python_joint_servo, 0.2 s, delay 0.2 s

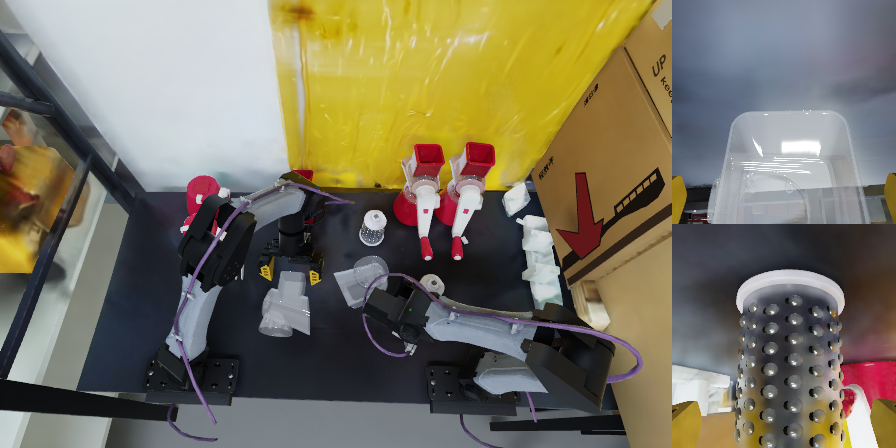R joints 62 78 33 -48 44 -88, 184 -215 71, 59 -36 -72, 50 87 -3, 79. L joints -33 128 92 -84 17 -23, 226 106 45, -55 2 -83, -9 -100 3, 93. Camera -104 3 969, 46 0 -89, 3 -100 2
right.servo_j([1.074, 1.359, 0.584, -0.844, 0.769, -1.539])
right.gripper.move(0.079)
left.servo_j([-0.578, 2.236, 1.608, -1.459, 0.290, -0.406])
left.gripper.move(0.093)

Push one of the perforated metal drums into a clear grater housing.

right.servo_j([0.987, 1.363, 0.510, -0.649, 0.785, -1.678])
right.gripper.move(0.078)
left.servo_j([-0.592, 2.254, 1.564, -1.436, 0.322, -0.423])
left.gripper.move(0.091)
